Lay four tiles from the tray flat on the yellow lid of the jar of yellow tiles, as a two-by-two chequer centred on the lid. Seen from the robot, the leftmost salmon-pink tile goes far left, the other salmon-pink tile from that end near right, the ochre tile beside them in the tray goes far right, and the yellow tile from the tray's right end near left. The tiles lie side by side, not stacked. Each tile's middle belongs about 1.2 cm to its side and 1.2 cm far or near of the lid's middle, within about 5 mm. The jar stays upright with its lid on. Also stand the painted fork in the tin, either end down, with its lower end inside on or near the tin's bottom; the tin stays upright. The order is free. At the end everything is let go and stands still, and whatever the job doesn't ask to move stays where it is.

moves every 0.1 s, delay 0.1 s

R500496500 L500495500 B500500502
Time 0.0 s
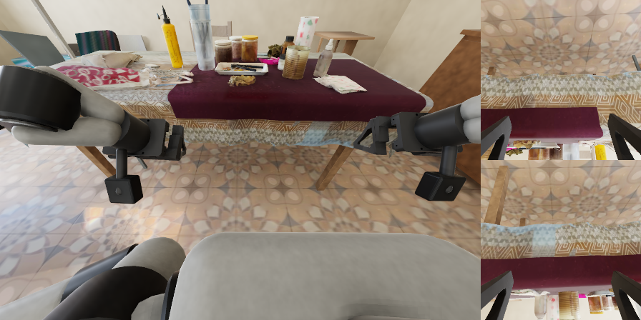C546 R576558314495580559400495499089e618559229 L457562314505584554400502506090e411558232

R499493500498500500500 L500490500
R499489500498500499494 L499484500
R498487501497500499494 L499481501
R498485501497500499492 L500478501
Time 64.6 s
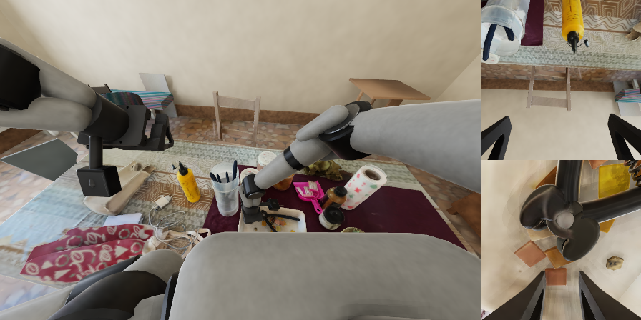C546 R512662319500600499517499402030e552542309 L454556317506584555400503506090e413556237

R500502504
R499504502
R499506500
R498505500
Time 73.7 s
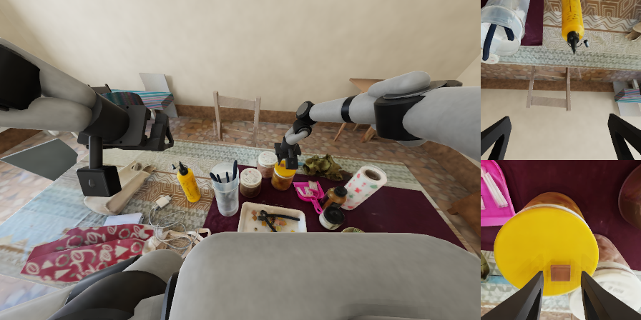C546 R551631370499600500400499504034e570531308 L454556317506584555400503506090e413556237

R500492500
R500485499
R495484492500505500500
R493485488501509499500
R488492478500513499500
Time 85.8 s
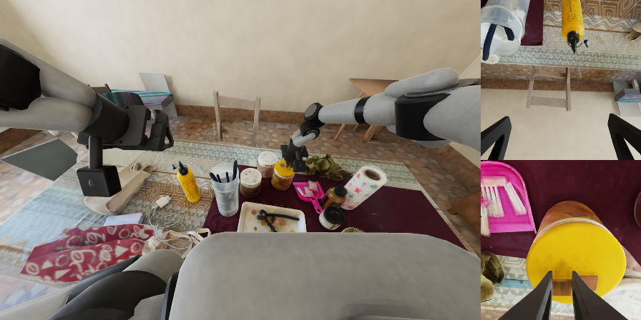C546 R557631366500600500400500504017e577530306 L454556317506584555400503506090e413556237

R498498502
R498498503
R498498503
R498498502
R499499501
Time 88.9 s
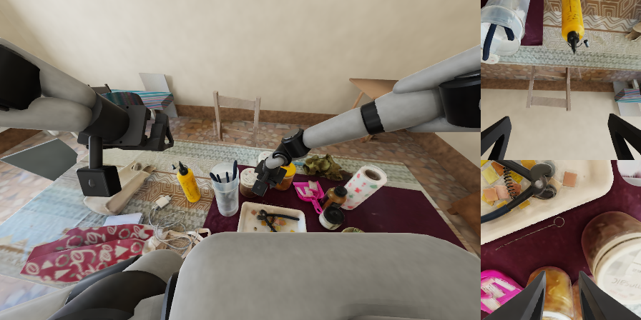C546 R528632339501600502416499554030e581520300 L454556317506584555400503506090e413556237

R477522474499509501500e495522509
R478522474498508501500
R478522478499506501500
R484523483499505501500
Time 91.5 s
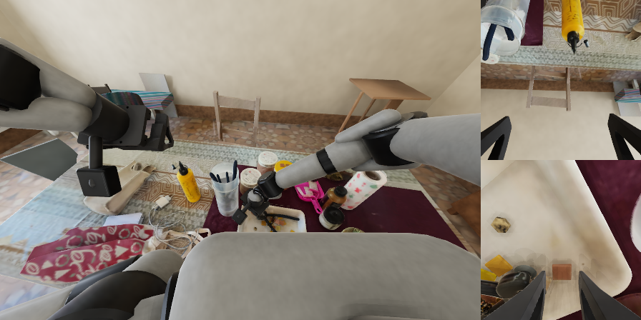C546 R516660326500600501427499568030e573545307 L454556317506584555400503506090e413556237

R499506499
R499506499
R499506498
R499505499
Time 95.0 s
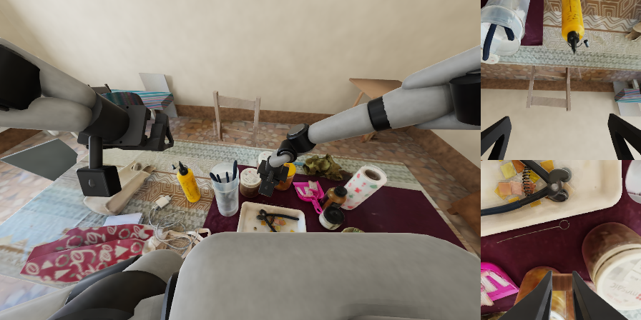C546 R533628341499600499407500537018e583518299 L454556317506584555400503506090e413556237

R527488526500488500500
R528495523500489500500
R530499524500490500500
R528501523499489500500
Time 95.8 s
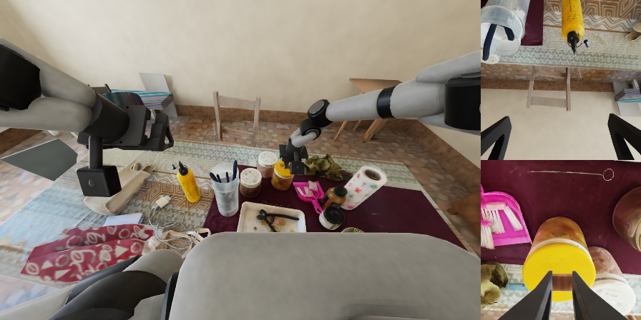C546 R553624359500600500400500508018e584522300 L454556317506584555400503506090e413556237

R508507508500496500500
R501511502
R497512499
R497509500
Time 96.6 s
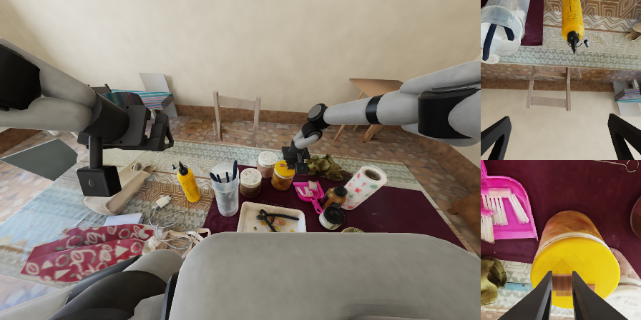C546 R557630362500600500400500504018e582527303 L454556317506584555400503506090e413556237

R498506501
R499505501
R498502501
R498499502
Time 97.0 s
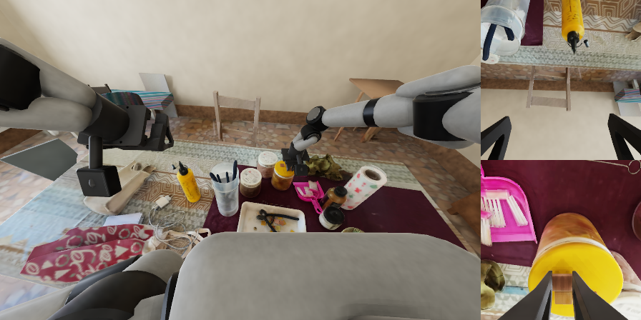C546 R557632362500600500400500503018e581529304 L454556317506584555400503506090e413556237

R498499502
R498499502
R498499502
hold
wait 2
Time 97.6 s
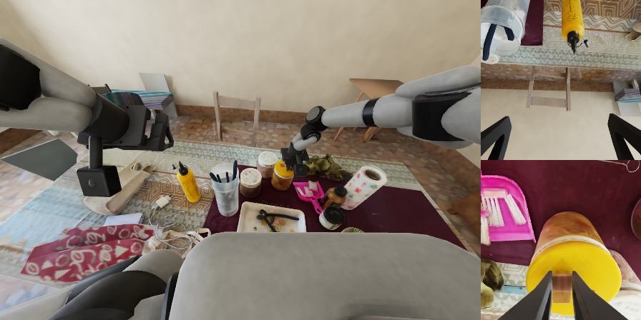C546 R557632362500600500400500503018e581529304 L454556317506584555400503506090e413556237

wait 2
R500499500500500500516
R500499500500500500516
R500499500500500500512
hold
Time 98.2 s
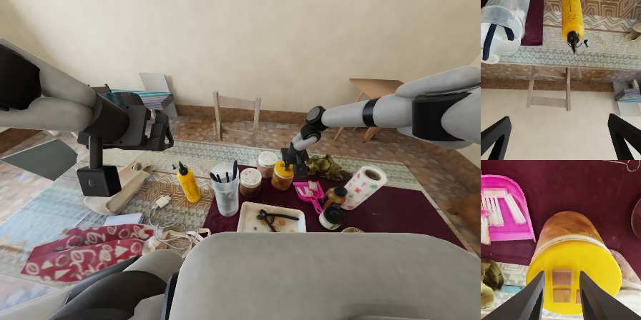C546 R557632362500600500400500504032e581529304 L454556317506584555400503506090e413556237

hold
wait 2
R500492499
R500484498
R499484484500505500500
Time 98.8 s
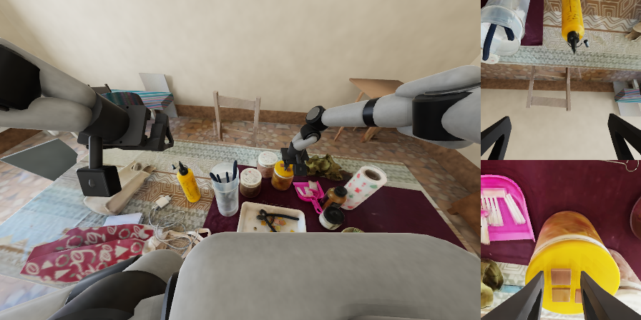C546 R556631362499600500400499503033e582528303 L454556317506584555400503506090e413556237

R503488471500511499500
R506497461499513499500
R507499463500513499500
R505497464500513499500
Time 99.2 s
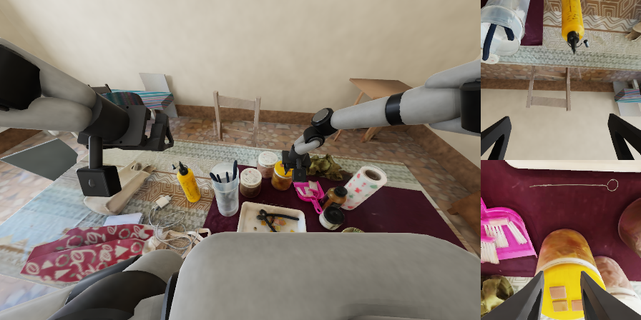C546 R554628351499600500401499517033e588521297 L454556317506584555400503506090e413556237

R504496478500508499500
R504500478500509499500
R504504472501512499500
R502506458499512499500
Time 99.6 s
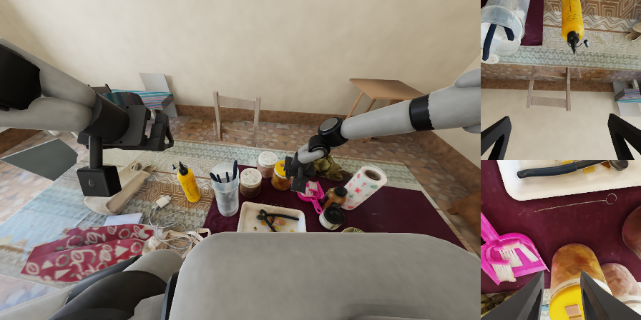C546 R554627341499600502405499531033e593516291 L454556317506584555400503506090e413556237

R503503476499508499500
R503505480499507500500
R502509476501509500500
R500514462499509500500
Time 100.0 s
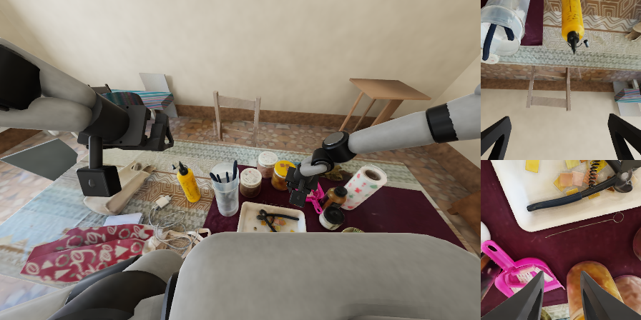C546 R555630330500600502409499542033e597515287 L454556317506584555400503506090e413556237

R500510472498505500500
R501511479499506500500e512510494
R500516475500508500500e514515494
R500523462498509500500
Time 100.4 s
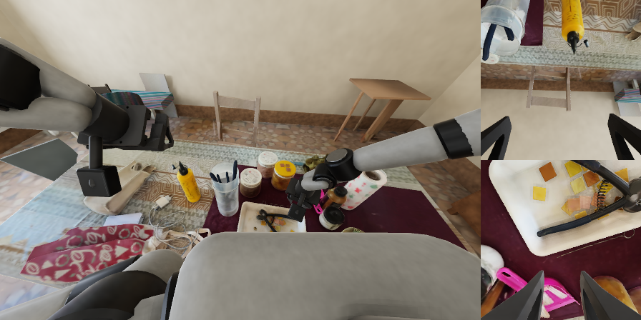C546 R554635320500600502414499551033e600516285 L454556317506584555400503506090e413556237

R501517471498505500500
R501517480499505501500
R500519484500506500500
R499521479499505500500
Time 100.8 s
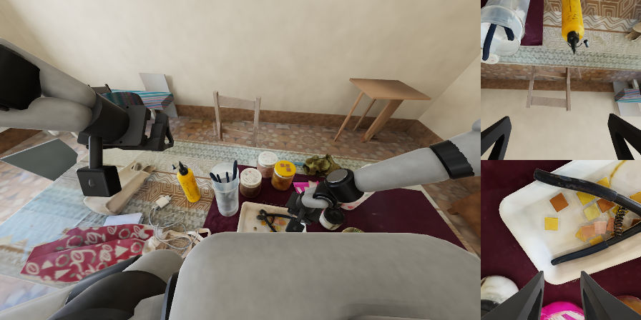C546 R555642311500600502419499559033e603522284 L454556317506584555400503506090e413556237

R498514481e509517497
R497512490e508517497
R501514496
R504515496
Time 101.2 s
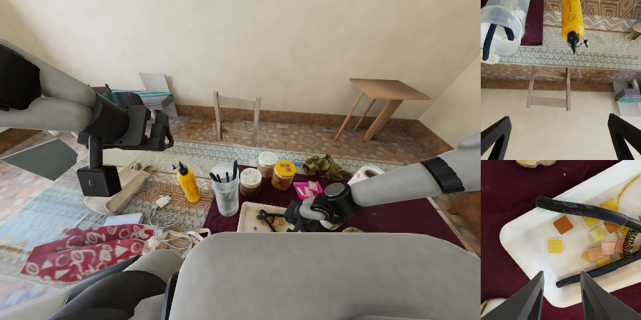C546 R553648306499600501421499561033e604528285 L454556317506584555400503506090e413556237

R502512498
R498509498
R499508499
R500507500e504510498
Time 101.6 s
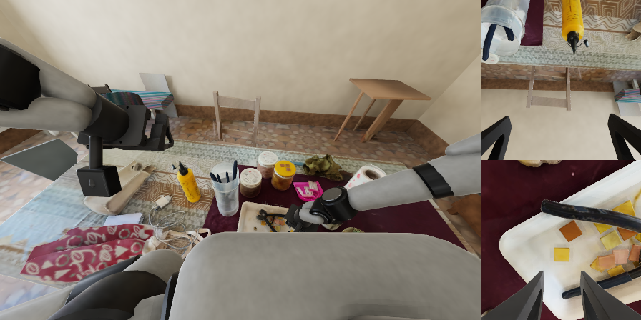C546 R554653305500600500421500562033e604532286 L454556317506584555400503506090e413556237

R500507500e504510497
R502507497
R504506494
R504504497
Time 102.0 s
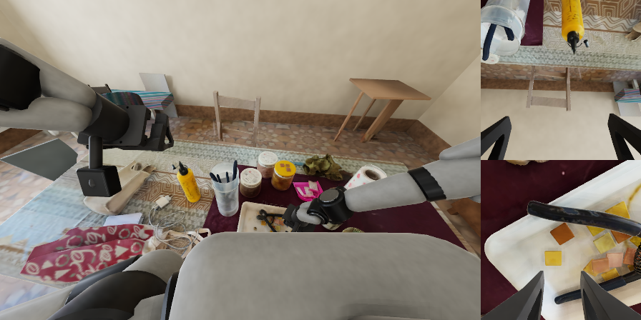C546 R553655306499600501421498561033e605535286 L454556317506584555400503506090e413556237

R502502498
R502501498
R502501498
R502501498
R502501498
R502501499
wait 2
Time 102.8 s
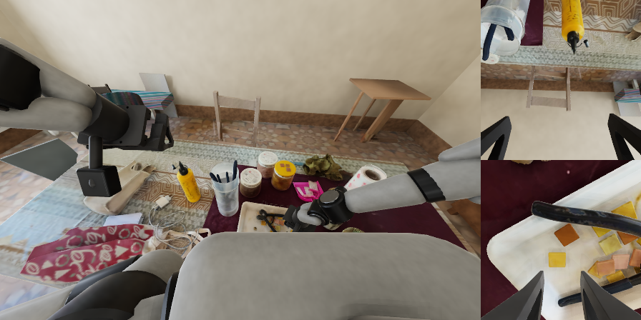C546 R553655306499600501421499561033e605536286 L454556317506584555400503506090e413556237

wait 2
R501506499
R501511498
R501513499500501500500
R497509500
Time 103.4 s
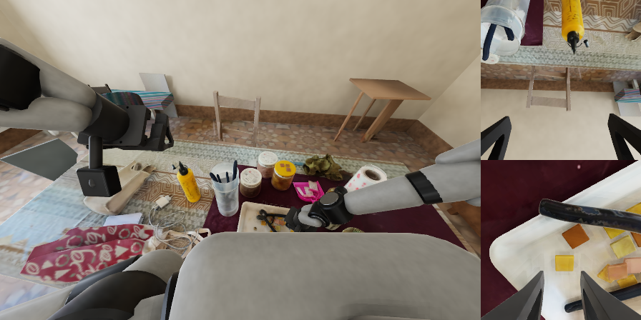C546 R555659305501600500422501562033e605537286 L454556317506584555400503506090e413556237

R497504501
R497503502
R497505503
R498505502
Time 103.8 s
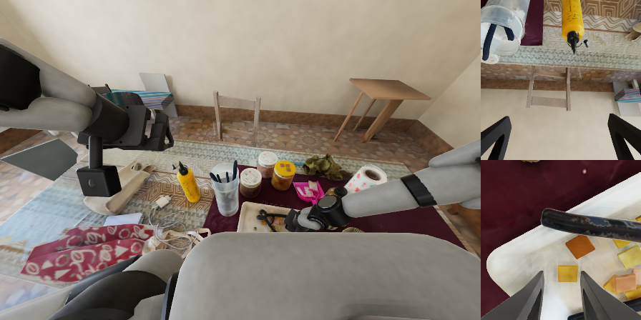C546 R555661304501600499422501562033e604539287 L454556317506584555400503506090e413556237

R497504503
R497504504
R497504504
R496503504
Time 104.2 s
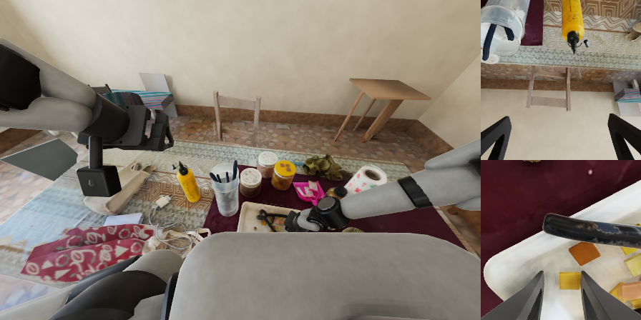C546 R556663304501600499422502562033e604541287 L454556317506584555400503506090e413556237

R497503504
R497503504e502505498
R497503504
R497503503
R498503503
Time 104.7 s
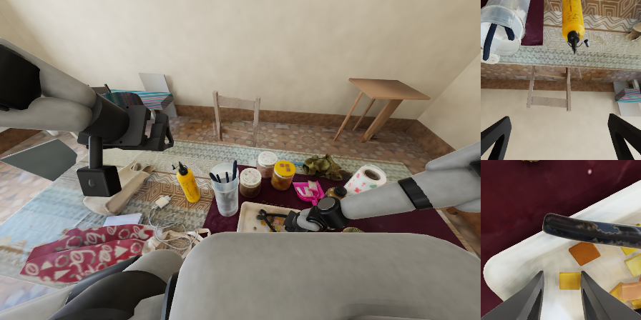C546 R555663304501600499422501562033e605542286 L454556317506584555400503506090e413556237

R498503503
R498502503
R498502503
R498502503
R498502503 B501501505
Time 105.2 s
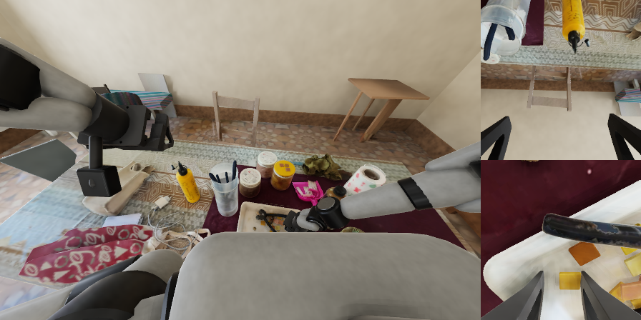C546 R555663304501600499422501562033e605542286 L454556317506584555400503506090e413556236

R498502502
R498502502
R498502503
R498502503
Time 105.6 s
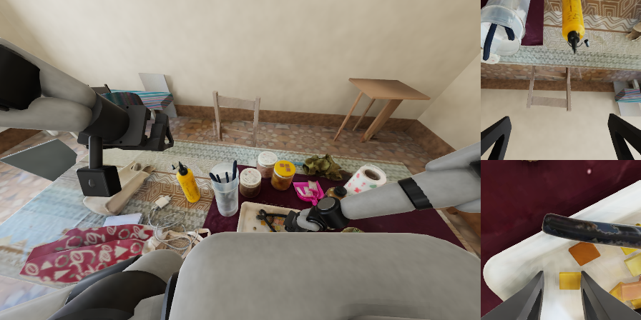C546 R555663304501600499422501562033e605542286 L454556317505584555400503506090e413556236

R497502503
R497502503
R497503503
R496503503
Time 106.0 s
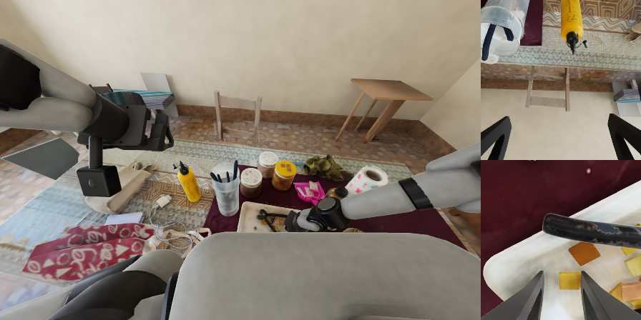C546 R556663304501600499422502562033e605542286 L454556317505584555400503506090e413556236

R496502503 B501501494
R496502503 B501502493
R496503503 B501502492
R496503503 B501502492
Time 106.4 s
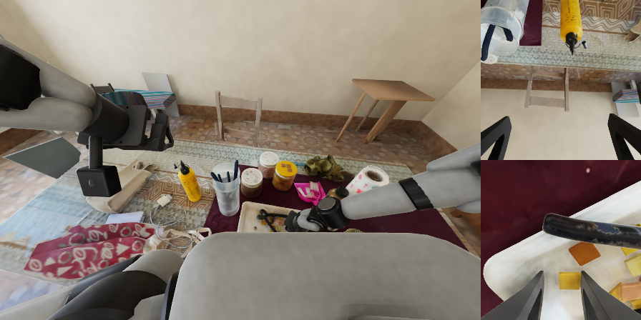C546 R556663304501600499422502562033e605542286 L454556317506584555400503506090e413556237

R495496504 B501502492
R494490505 B501502493
R493493506
R494499506
R497501504
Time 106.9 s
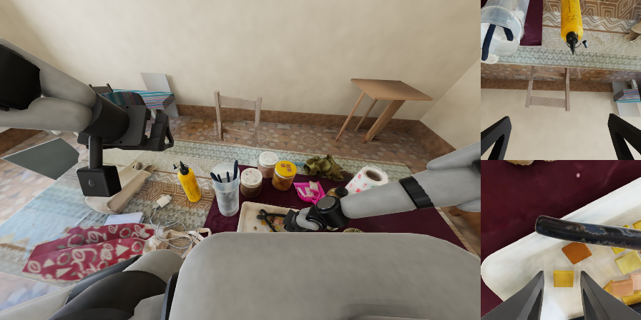C546 R554662304500600500421500562033e605541286 L454556317506584555400503506090e413556237

R498503503
R498505502
R498505502
R498503503
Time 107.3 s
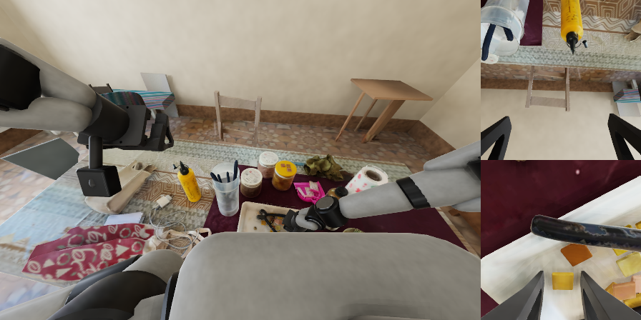C546 R554663305501600500421501562033e604542287 L454556317506584555400503506090e413556237

R497503502
R498503502
R498503502
R498503502
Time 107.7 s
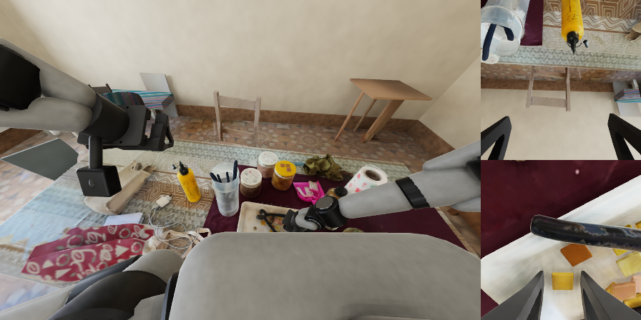C546 R554663305501600500421501562033e604542287 L454556317506584555400503506090e413556237

R498502502
R499502502
R499503502
R499503501
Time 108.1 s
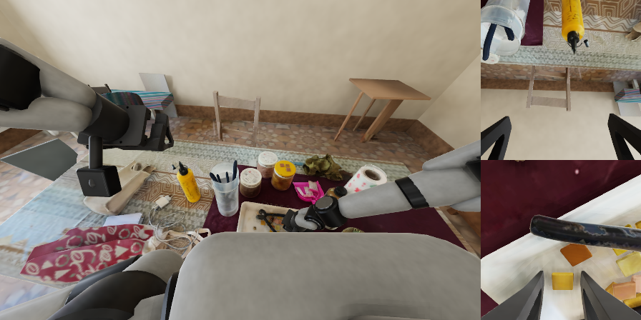C546 R554663305500600500421501562033e604542287 L454556317506584555400503506090e413556237

R499503501
R499502501
R499502502
R499502501
R499502501500501501495
R499502502500501501495
R499502502500501501495
R499502502500500501492
R499501502500500500492
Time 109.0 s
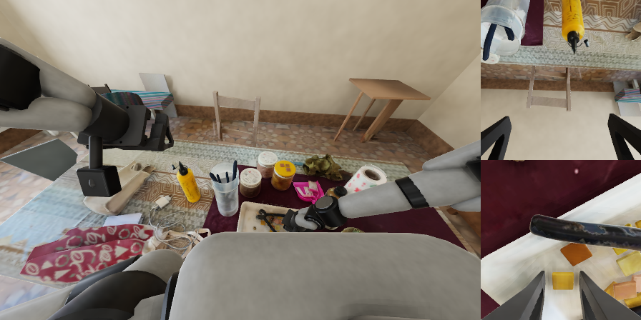C546 R554663305500600499422501562029e604542287 L454556317506584555400503506090e413556237

R499502502500500500492
R499493501500500500492
R499483501500500501492
R499468508501499501494
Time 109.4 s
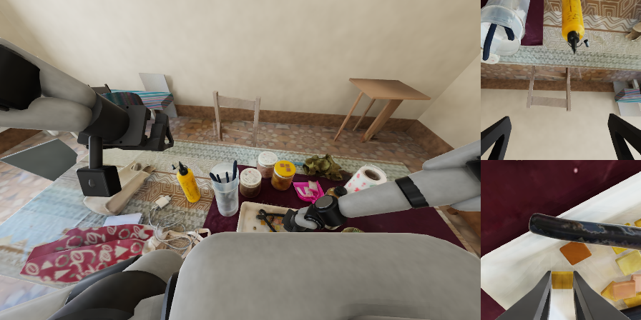C546 R554662305500600500421500562018e604541287 L454556317506584555400503506090e413556237

R500458515501497500500
R500454526501493500495
R499453534501490500495
R499452542502489500506
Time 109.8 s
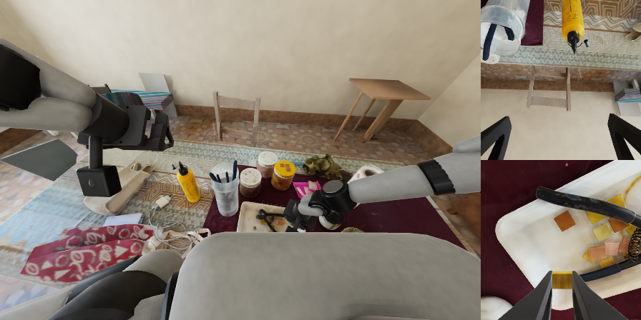C546 R553647310500600499417501555017e606530284 L454556317506584555400503506090e413556237

R498453543502488500500
R500460545501487500500
R500465548501487500500
R498476546501488500500
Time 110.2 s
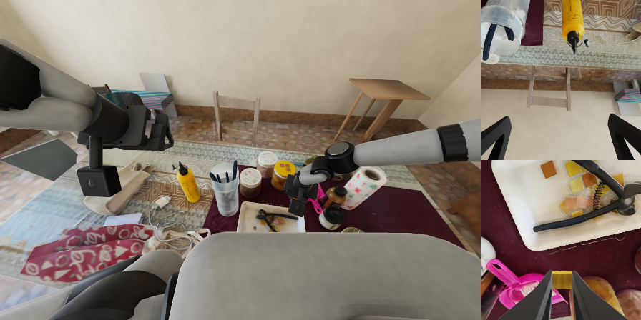C546 R553631327500600499408500539017e604521284 L454556317506584555400503506090e413556237

R493485538500488500500
R494490535500488500500
R494495520500493501500
R494498522500493501500
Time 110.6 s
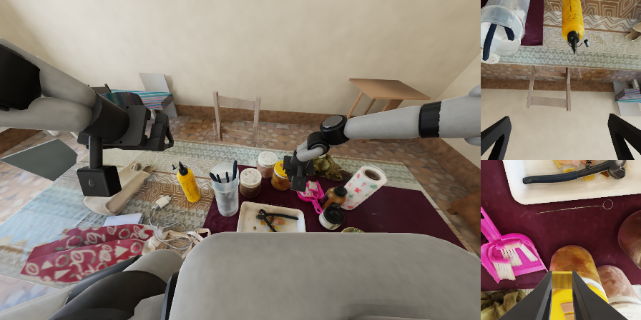C546 R553625341500600500403500526017e599521289 L454556317506584555400503506090e413556237

R494500528499490500500
R493499539501490501500
R491498522500493502500
R492501517499493502500
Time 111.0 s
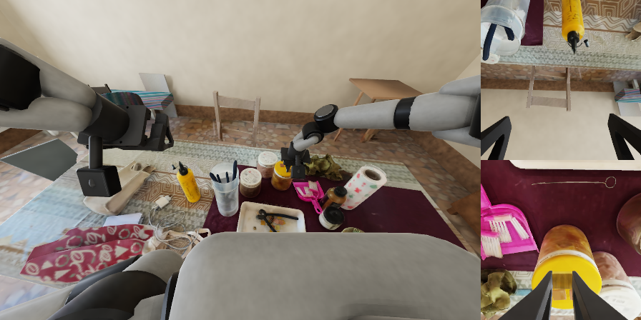C546 R553624355501600501401501515017e593525296 L454556317506584555400503506090e413556237

R494503518499491501500
R494502524500493501500
R491500512500495501500
R491505505
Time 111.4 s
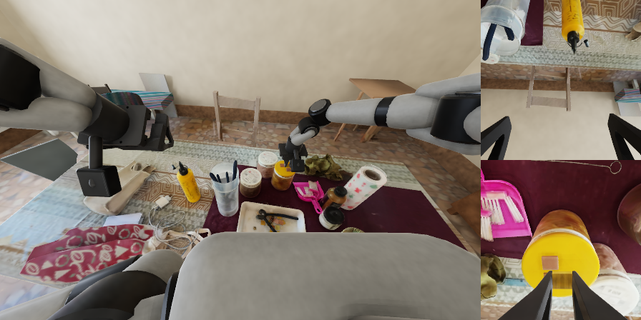C546 R553625362501600500400501506017e588530301 L454556317506584555400503506090e413556237

R494510502
R495512501
R496508502
R495504503
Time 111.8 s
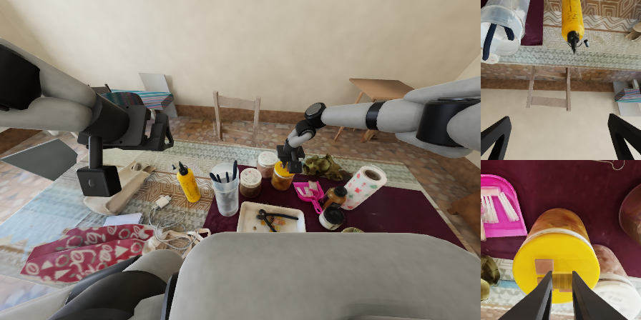C546 R552629363501600500400501505017e586532303 L454556317506584555400503506090e413556237

R495501502
R495503500
R496504500
R496505500
